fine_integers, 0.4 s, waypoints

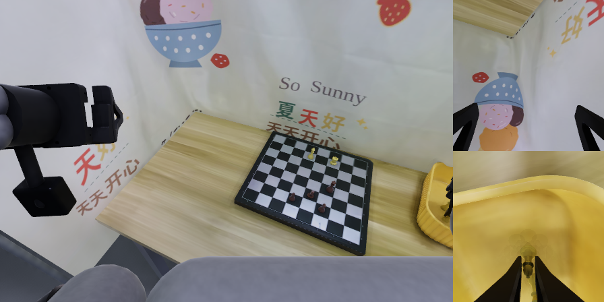R 335 -496 42, -2 0 -100, 76 65 -2, 12. L 322 263 343, 78 0 -62, -4 100 -4, 89. Base. Camera 61 60 542, 70 0 -71, 0 -100 0
33549,-49568,4171,-13001,-28388,140,1242,32243,26280,34292,-657,22393,-269,8889,0,0,0

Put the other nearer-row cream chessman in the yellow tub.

33623,-49612,3028,-13006,-28400,104,0,32243,26279,34291,-657,22393,-269,8889,0,0,-3
